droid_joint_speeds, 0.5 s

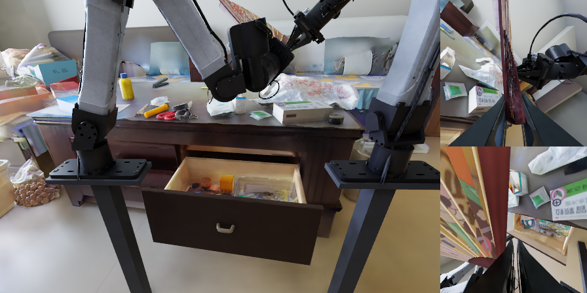R joints 10 87 82 -61 -37 24, 317 -150 754, 21 65 -73, -2 -74 -67, 9. L joints -80 111 51 72 -58 -39, 218 -106 743, 93 -36 11, -32 -58 75, 21. Camera -408 1 801, 89 7 -45, 6 -100 -3

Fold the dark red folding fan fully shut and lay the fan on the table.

[0.22, 0.12, 0.33, -0.20, 0.06, -0.53, 0.90, 0.00, 0.00, 0.00, 0.00, 0.02, 0.00, 0.90]
